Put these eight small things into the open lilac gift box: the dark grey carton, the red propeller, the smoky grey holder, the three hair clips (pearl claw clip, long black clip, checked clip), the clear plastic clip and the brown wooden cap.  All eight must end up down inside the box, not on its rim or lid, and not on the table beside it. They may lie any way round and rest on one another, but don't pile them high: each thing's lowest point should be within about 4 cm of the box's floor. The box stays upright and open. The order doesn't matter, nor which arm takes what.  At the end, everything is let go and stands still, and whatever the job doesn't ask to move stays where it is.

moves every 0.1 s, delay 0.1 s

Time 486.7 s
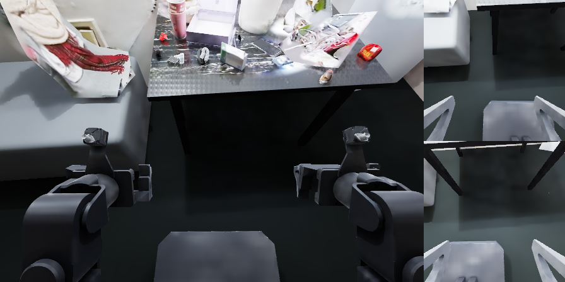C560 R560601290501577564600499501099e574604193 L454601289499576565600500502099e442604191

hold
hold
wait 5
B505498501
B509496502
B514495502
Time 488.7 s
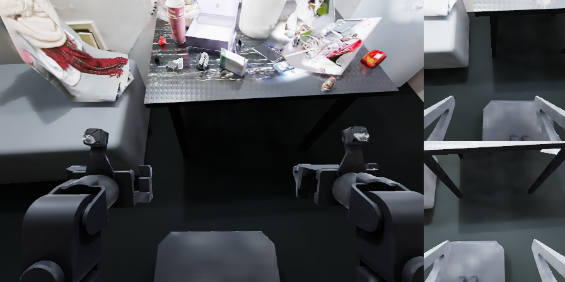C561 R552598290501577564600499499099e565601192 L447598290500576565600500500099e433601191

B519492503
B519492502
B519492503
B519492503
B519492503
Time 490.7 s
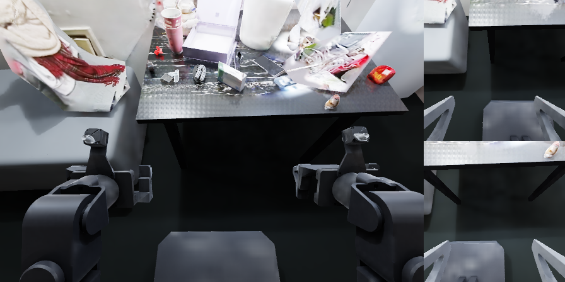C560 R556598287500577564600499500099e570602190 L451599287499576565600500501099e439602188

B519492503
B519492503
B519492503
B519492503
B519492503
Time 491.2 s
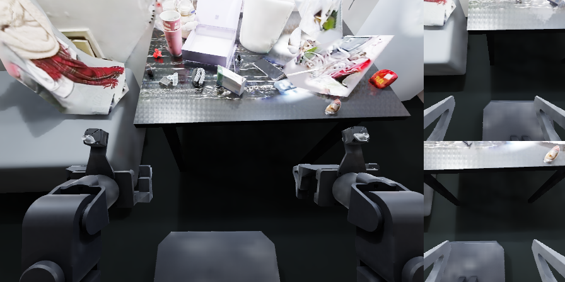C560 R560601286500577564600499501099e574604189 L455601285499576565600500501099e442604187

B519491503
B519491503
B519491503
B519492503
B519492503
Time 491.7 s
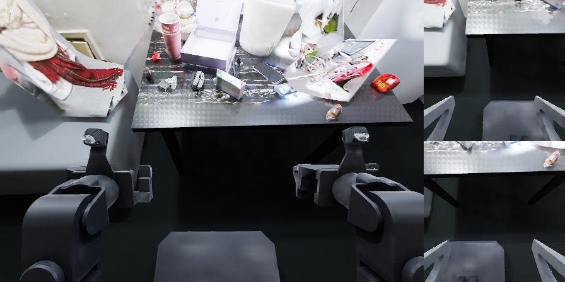C560 R558597288501577564600499500099e572601190 L453598288499576565600500501099e440600189

B519492503
B519492502
B519492502
B519492503
B519492503
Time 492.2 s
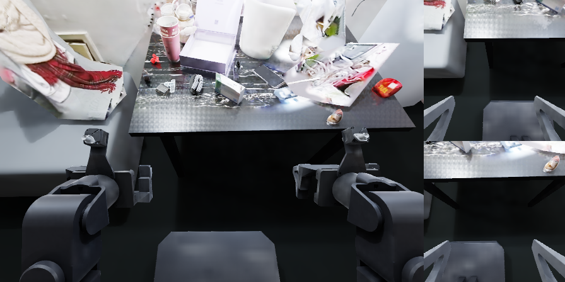C560 R557596285500577564600499500099e571600187 L452596284499576565600500501099e439599186

B519492503
B519492503
B519492503
B519492503
B519492503
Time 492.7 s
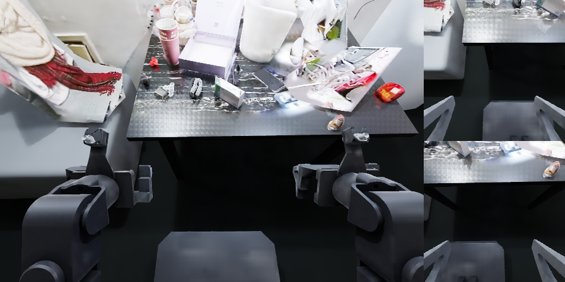C560 R558598290500577564600499501099e573602193 L453598288499576565600500502099e441601190

B518492503
B518491502
B519491502
B519491503
B519492503
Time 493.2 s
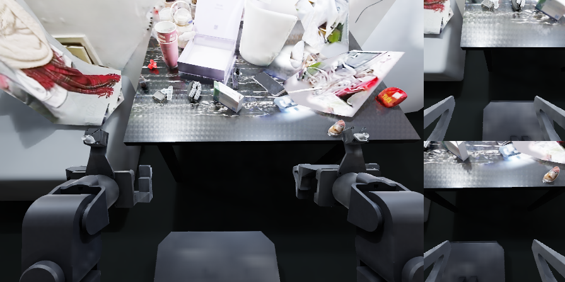C560 R559596289500577564600499500099e572599191 L454596288499576565600500501099e441599190

B519492503
B519492503
B519492503
B519492503
B519492503
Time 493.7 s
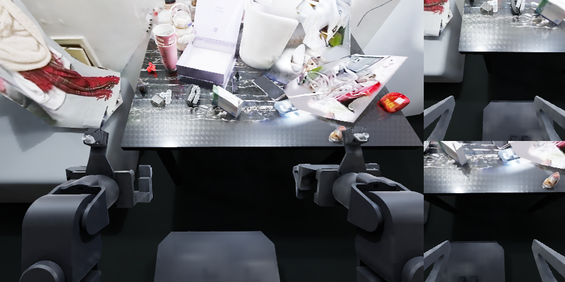C560 R561595288500577564600499501099e575598191 L456595287499576565600500502099e444598188

B519492502
B519492503
B519492503
B519492503
B519492503
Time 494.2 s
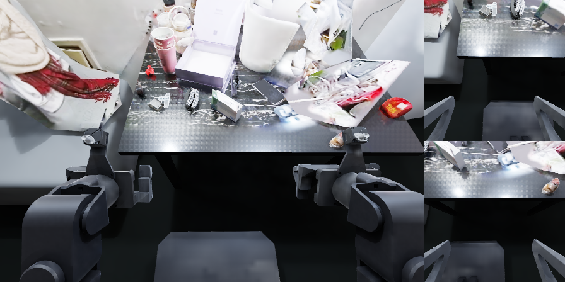C561 R558595291499577564600499502099e574599193 L453596288498576564600500503099e442599190

B519491502
B519491502
B519491503
B519492503
B519492503
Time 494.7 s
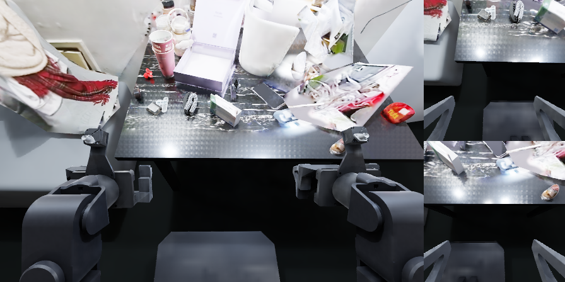C560 R557599294500577564600499501099e571603196 L452600293499576565600500501099e439603194

B519492503
B519492503
B519492503
B519492503
B519492502
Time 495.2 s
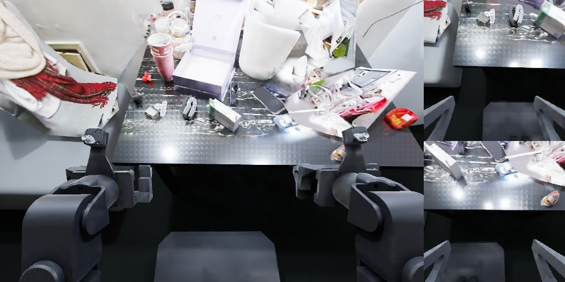C560 R553598291500577564600499501099e568602193 L448599290499576565600500501099e436602191

B519492503
B519492503
B519492503
B518492503
B518491502
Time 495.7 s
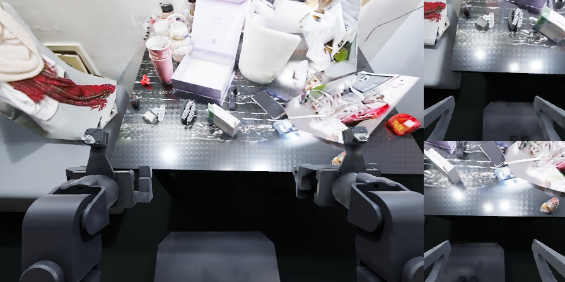C560 R559599289500577564600499500099e573602192 L454599289499576565600500501099e441602190

B518491502
B519491503
B519492503
B519492503
B519492503
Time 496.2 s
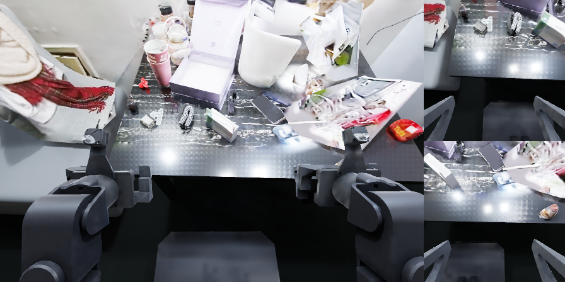C560 R559599289500577564600499501099e573603191 L454600288499576565600500501099e441602189

B519492503
B519492503
B519492503
B519492503
B519492503
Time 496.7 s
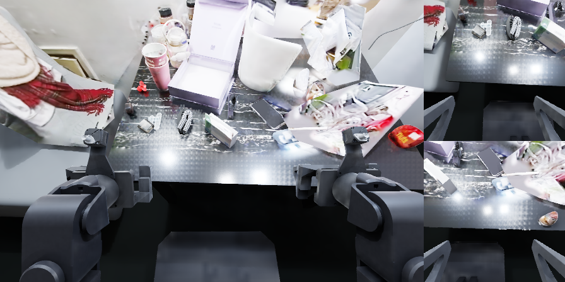C560 R561600290500577564600499501099e576603192 L456600288499576565600500502099e444603190

B519492503
B519492502
B519492502
B519491503
B519491503
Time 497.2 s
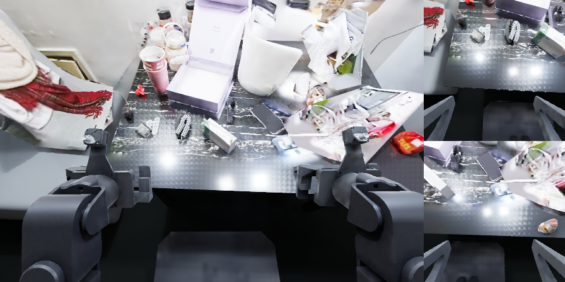C560 R557601291500577564600499501099e571605193 L452602290499576565600500501099e439605191

B519491503
B519492503
B519492503
B518492503
B518492503
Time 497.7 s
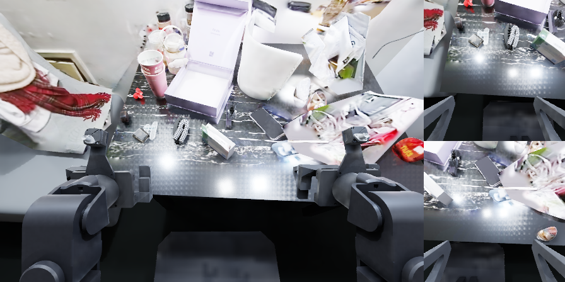C560 R557598288500577564600499500099e571602191 L452598287499576565600500501099e440601189

B518492502
B519492502
B519492503
B519492503
B519492503
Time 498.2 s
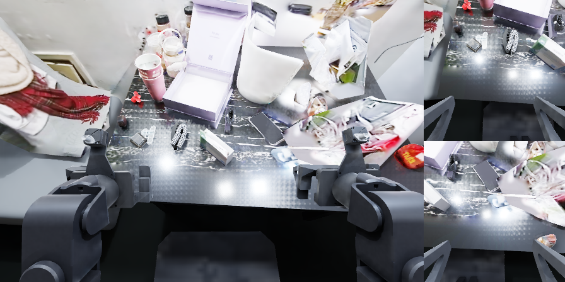C560 R558598290501577564600499500099e572602192 L453598290499576565600500501099e440601191

B519492503
B519491503
B519491503
B519491503
B519492503
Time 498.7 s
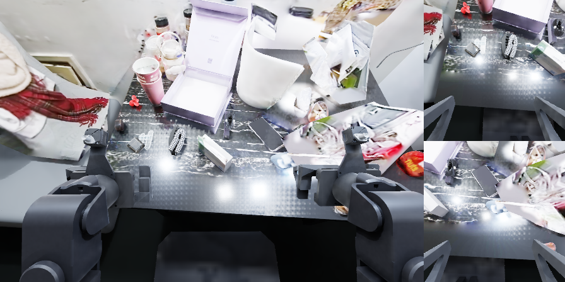C561 R558601288500577564600499500099e572604190 L453601287499576565600500501099e440604189

B519492503
B519492503
B519492503
B519492503
B519492502
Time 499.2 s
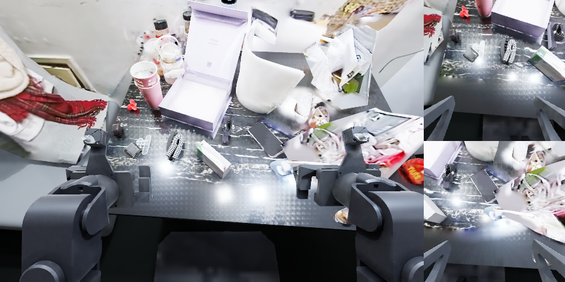C560 R558600289500577564600499501099e572604192 L453601288499576565600500501099e440604190

B519492502
B519492503
B519491503
B519491503
B519491503
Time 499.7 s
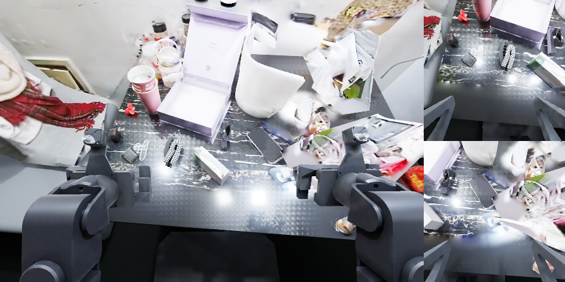C560 R558601290500577564600499502099e573604193 L453601288498576564600500502099e441604190

B519492503
B519492503
B518492503
B518492503
B518492502
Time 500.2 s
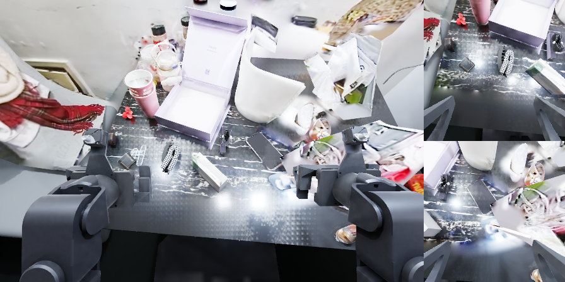C560 R559600292501577564600499500099e572604194 L454601292500576565600500500099e440604193

B519492502
B519492503
B519492503
B519491503
B519491503
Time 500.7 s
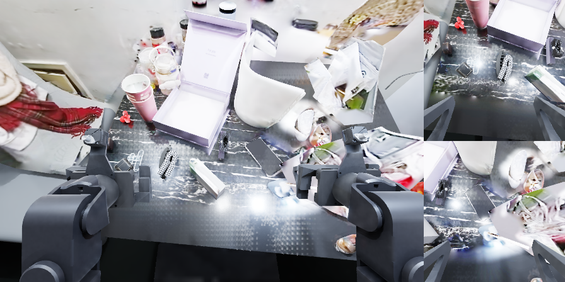C560 R554601291500577564600499501099e568604193 L449601290499576565600500501099e437604191

B519491503
B514493502
B510496501
B505497501
hold
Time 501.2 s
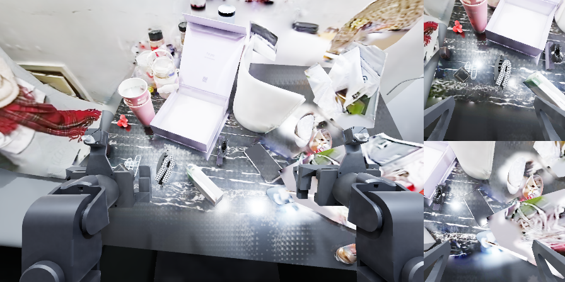C561 R559601283499577564600499502099e574604186 L454601281498576564600500502099e443604182

hold
hold
R495503503 L502506503497501501500
R489506507499501501500 L504513506495503503500
R472516516496502502490 L508527515492506506485
R459525525494503502490 L510541520487508508485
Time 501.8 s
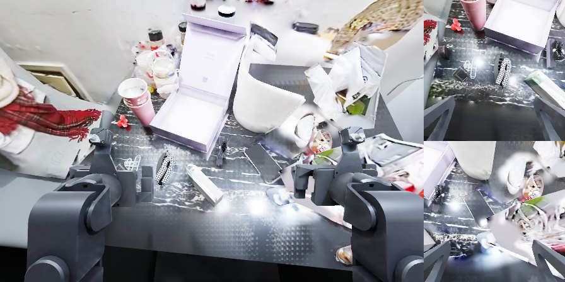C561 R558602284502577564600498500097e571605187 L455603282498579561600503500096e443605185

R445532533493502504484 L511547521486508508480
R443535533492502503491e463510540 L509546521487508509489
R444535532491501502487e474507541 L509543516487508508486
R465521520495498500493e495505529 L504526511492505505492e498503518
R468521518495500501495 L502524510493504505495
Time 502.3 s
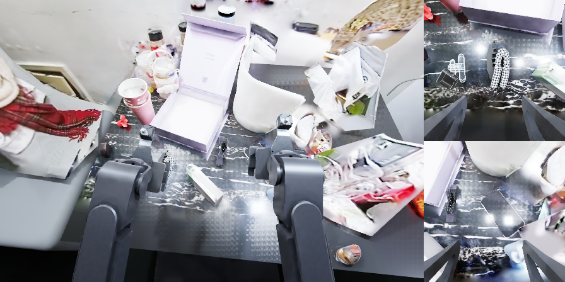C561 R536615297503583555600500494074e553610202 L461622290495589545598513485066e442608197

R480513510497500500493e499502519 L501516506495502504494e499501511
R471517516495500501493e493502527 L503519508494503504494
R467517521496500500500 L503520509493504505500
R465523523494500499495 L503522510493504505500
R462521519494500501495e485499532 L502518510495503504500
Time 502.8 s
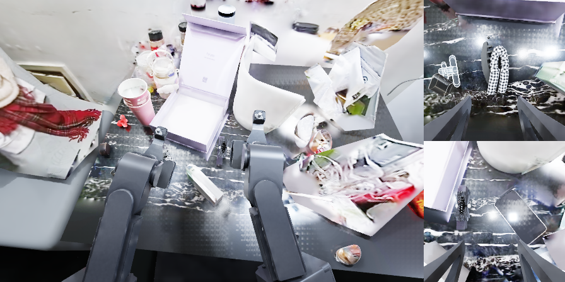C561 R525623304504587550600500491063e550611212 L462630293492593537596517479057e442609203

R469517516496500500493e496499531 L501513505496502503495
R476515516497498498500 L500510503497501502495
R483515511496499499500 L499505502
R484512509496500500500e502498522 L499502502e507501501
R485506507e507498522 L499501502e509501500
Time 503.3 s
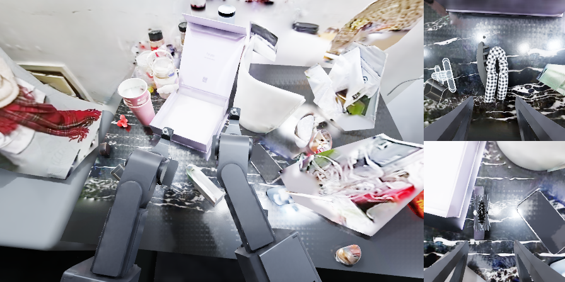C561 R513630310505590544599500488055e545611223 L463635295490594533595519475052e442610206

R490502508 L499501502
R501505503
R501504501 L499502501
R501502501 L499502501
R501502501
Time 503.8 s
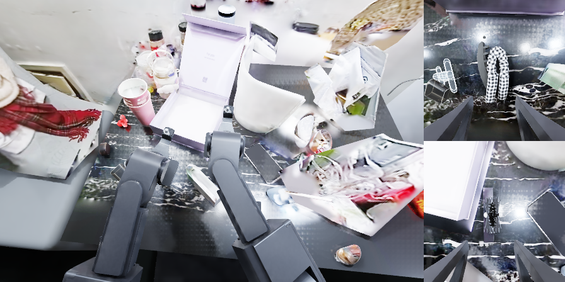C561 R509630312504590544599501489055e545610228 L463635295490594533595519474052e443610206

R501502501
R501502501
hold
hold
hold
hold
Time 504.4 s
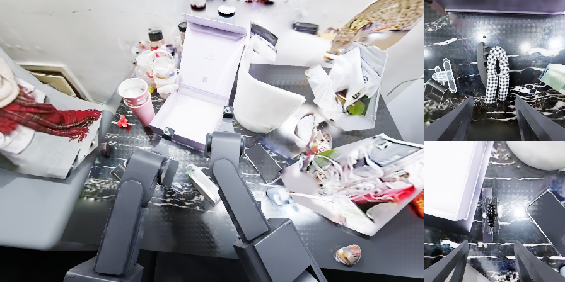C561 R510631312504590543599500489055e546610228 L463635295489594532595519475052e443610206

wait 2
L499503502
L499507503500499500500
L499516506500497499500
L500523508500496497500
L498527507499497498500
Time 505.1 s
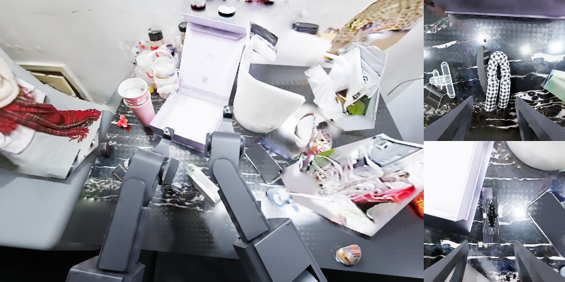C561 R510631312504590543599500489055e546610228 L463639298490593534596519477052e444610207

L497526506
L498523504
L497519504
L497515503
L497512503
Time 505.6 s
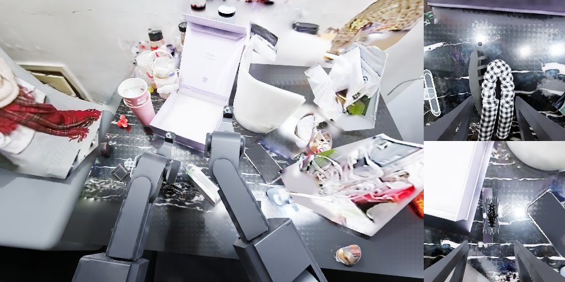C561 R510631312504590543599500489055e546610228 L462649301491594534596517478052e445610209

L498508502
L498505501
L498502500499500501494
L498501499499500501494
L499500500500500500489
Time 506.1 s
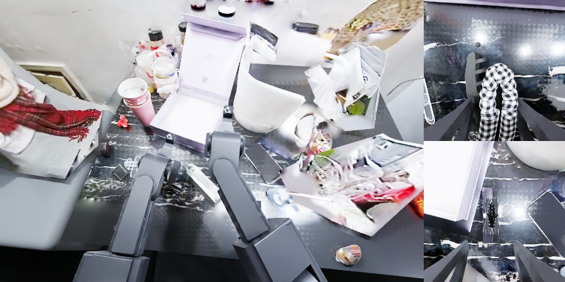C561 R510631312504590543599500489055e546610228 L462652302490594533596517478048e445611210

L499500499500500500489
L499500499500500500489
L500501498499500500489
L500501497499500500489
L500501497500500500489
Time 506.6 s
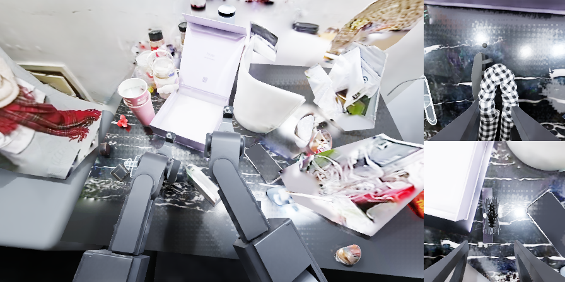C561 R510631312504590543599500489055e546610228 L461652303490594534596518479027e445611210

L500502497499500500489
L500502496499500500489
L500502496499500500491
L500502496499500500493
L500502497499500500493
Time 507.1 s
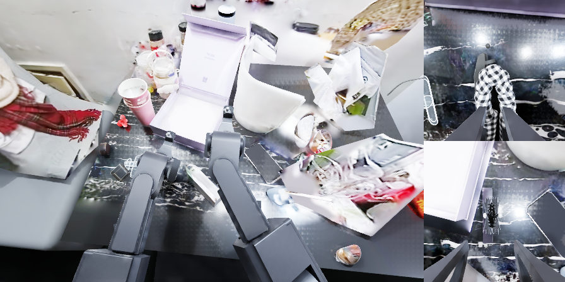C561 R510631312504590543599500489055e546610228 L461652303490593534596518480013e445611211

L500502496499500500495
L500502496499500500495
L500502496499500500504
L500502496
L500502496
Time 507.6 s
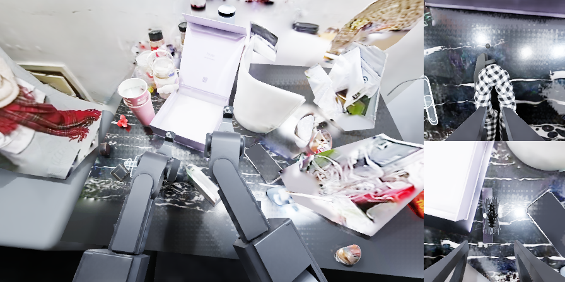C561 R510631312504590543599500489055e546610228 L461652303490593534596518480013e445611210

L500502497
L500501497
L500502497
L500501497
L500501497
L500502497
L500501497
L500502497
L500501497
L500501497
L500501497
L500501497
L500501497
L500501497
L500501497
L500501497
L500501497
L500501497
L500501498
L500501498
L500501498
L500494498
L500488498
L500468502505502499500
L501450506510504497500
L504434517520506493500
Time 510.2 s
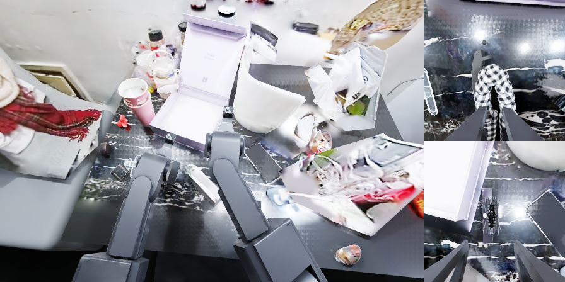C561 R510631312504590543599500489055e546610228 L463648300492594532596516478013e444610209

L503429524525508492500
L512449538514507495500
L523467554503506498500
L534479573499506498500
L543486573498507497500
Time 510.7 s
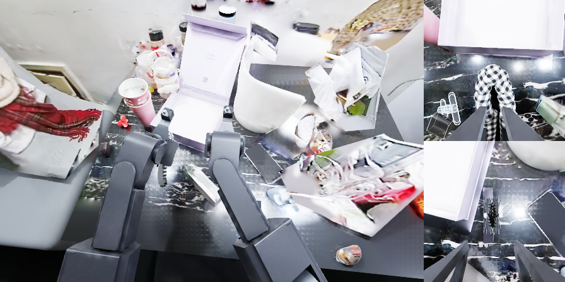C561 R510631312504590543599500489055e546610228 L467628314503588547595513470013e442610218

L542498564495507497500
L539500562494506498500
L537498561494506499500
L537494559495506498500e510469571
L533502552495506499500e506466563
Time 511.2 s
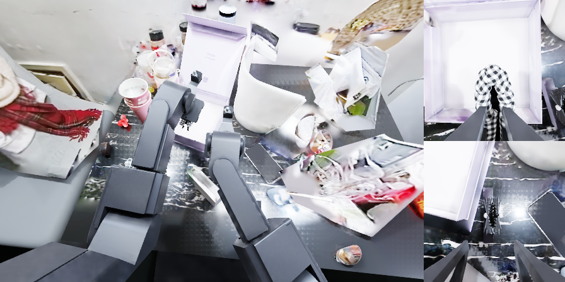C561 R510631312504590543599500489055e546610228 L485627344512591539592505460013e451603252

L524510546494506502500
L515524530493504501500
L514531518493504501500
L506535506494503502500
L502534502494502502500
